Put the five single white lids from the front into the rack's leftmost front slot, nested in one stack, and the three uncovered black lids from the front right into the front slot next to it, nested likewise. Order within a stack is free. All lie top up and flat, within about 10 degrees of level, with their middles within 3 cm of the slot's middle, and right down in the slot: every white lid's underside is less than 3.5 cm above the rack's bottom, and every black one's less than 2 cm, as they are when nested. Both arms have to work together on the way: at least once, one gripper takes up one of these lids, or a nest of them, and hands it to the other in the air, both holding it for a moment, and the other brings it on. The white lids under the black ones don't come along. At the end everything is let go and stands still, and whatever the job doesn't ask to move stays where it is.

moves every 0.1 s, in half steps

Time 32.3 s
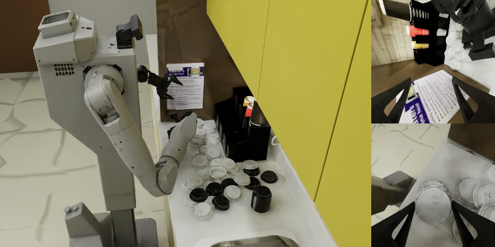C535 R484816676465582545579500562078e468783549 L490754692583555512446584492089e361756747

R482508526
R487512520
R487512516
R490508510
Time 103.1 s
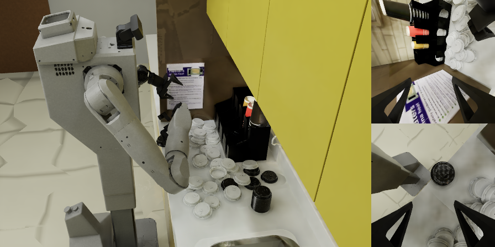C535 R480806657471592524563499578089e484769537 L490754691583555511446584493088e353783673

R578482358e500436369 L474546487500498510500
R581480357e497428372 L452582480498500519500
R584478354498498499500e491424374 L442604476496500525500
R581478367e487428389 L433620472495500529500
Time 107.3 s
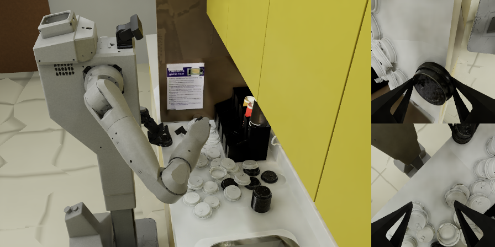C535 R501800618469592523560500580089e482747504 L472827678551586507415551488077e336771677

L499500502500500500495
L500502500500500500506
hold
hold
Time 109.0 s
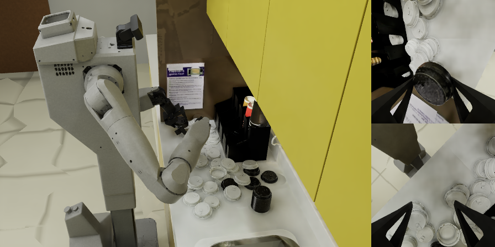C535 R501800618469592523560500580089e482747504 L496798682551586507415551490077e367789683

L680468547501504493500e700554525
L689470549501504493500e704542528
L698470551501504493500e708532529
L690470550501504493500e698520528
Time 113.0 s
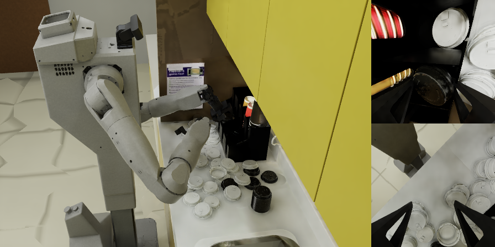C535 R501800618469592523560500580089e482747504 L559803697555583505417556493077e426794689

L497518500
L496520499
L496518499
L496518499
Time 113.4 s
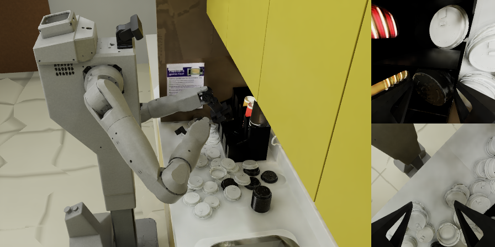C535 R501800618469592523560500580089e482747504 L559806697555583505417556493077e425794689

L497518500
L497518500
L496518499
L496520499
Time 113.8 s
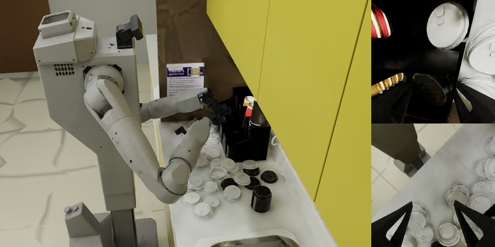C535 R501800618469592523560500580089e482747504 L559808697555583505417556493077e425794689

L496518499
L496518499
L496518502
L497518500
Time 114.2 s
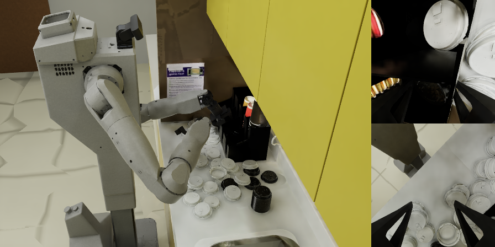C535 R501800618469592523560500580089e482747504 L559811697556583505417556493077e424794688

L496520499
L496520499
L496518499
L497516500
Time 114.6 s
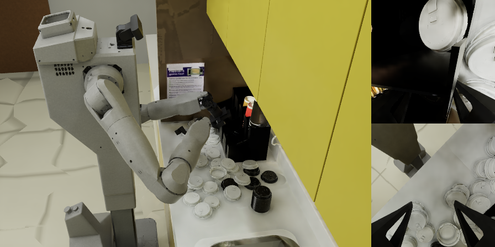C535 R501800618469592523560500580089e482747504 L559814697555583505417556493077e423794688

L497514500
L497514500
L496514499
L500500500
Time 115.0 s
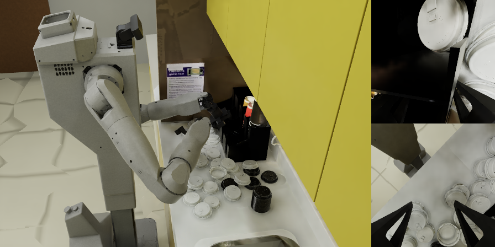C535 R501800618469592523560500580089e482747504 L559814697556583505417556493077e423794688

hold
hold
hold
L500504500500500500514
L500502500500500500513
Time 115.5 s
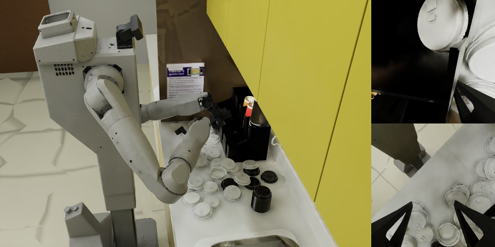C535 R501800618469592523560500580089e482747504 L559815697556583505417556493083e423794688

L499502502500500500510
hold
hold
hold
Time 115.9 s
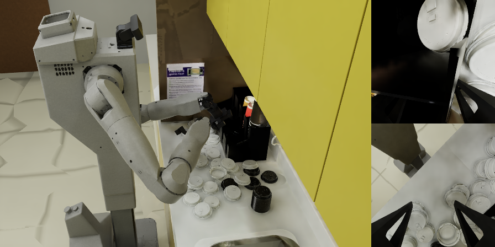C535 R501800618469592523560500580089e482747504 L559815697556583505417556493088e423794688

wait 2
L490480500
L478460498
L473446496
L474444497
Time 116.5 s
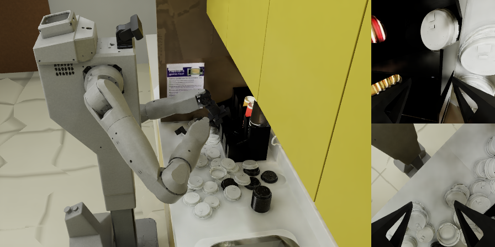C535 R501800618469592523560500580089e482747504 L555808695555583504417555494088e421795688

L463434501
L450422501
L442408499
L438404497
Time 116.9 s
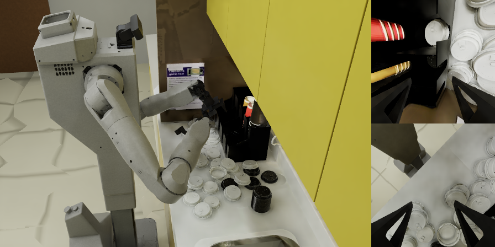C535 R501800618469592523560500580089e482747504 L545793695555584505417555494088e418795690

L463442498
L487478500
L499504502
hold
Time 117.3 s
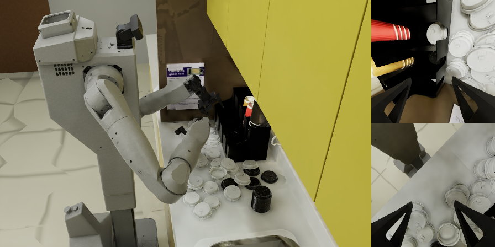C535 R501800618469592523560500580089e482747504 L542787694556583505417556494088e417795690

hold
hold
hold
hold
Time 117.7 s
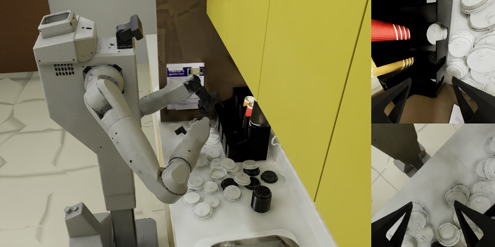C535 R501800618469592523560500580089e482747504 L542787694556583505417556494088e417795690

hold
hold
hold
hold
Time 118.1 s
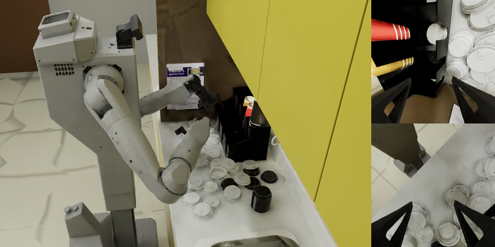C535 R501800618469592523560500580089e482747504 L542787695556583505417556494088e417795690

hold
hold
hold
hold
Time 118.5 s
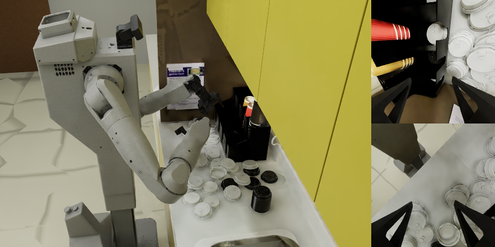C535 R501800618469592523560500580089e482747504 L542787695556583505417556494088e417795690

done
